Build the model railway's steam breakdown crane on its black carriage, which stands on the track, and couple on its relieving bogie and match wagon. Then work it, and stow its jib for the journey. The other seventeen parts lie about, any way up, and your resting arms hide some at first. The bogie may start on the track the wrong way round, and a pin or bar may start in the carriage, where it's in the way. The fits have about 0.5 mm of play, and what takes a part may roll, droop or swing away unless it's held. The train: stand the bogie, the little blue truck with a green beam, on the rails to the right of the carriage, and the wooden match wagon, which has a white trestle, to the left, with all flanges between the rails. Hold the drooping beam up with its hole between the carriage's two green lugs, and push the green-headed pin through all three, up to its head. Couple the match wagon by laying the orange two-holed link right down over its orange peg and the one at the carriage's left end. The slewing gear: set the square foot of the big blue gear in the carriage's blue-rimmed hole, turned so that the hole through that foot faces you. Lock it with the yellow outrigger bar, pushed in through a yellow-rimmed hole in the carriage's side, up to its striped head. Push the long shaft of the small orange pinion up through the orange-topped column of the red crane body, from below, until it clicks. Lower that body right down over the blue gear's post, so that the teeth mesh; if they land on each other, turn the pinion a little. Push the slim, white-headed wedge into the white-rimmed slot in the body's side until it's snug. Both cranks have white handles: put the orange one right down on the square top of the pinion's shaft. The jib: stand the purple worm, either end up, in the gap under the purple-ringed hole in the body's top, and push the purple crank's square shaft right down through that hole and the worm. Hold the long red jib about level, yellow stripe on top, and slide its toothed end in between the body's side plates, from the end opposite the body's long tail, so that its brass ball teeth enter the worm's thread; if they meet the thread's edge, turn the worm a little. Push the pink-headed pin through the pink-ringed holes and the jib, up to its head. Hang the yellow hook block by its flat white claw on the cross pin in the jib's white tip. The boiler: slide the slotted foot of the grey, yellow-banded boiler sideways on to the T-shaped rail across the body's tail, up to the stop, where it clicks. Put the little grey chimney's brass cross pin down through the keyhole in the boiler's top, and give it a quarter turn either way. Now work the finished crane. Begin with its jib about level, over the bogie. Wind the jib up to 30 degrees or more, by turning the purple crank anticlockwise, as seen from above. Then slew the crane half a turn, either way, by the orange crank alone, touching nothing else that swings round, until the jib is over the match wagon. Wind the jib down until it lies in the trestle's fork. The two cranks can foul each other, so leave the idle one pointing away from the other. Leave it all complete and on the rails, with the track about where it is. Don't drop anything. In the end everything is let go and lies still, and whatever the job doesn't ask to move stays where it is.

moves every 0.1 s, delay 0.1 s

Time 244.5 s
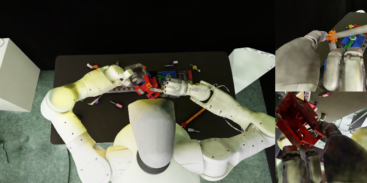C571 R519758336430570515565571472038e630726280 L502769375578498563532587462011e418696302

hold
L500499499e496503498
L500499498e495503498
L500498497
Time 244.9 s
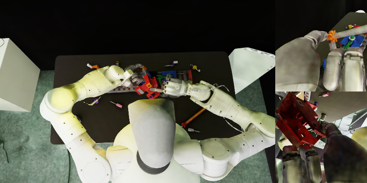C571 R519758336430570515565571472038e630726280 L502768374578498563533587462011e417696301

L500498497
L500498497
L500499498
L499499498
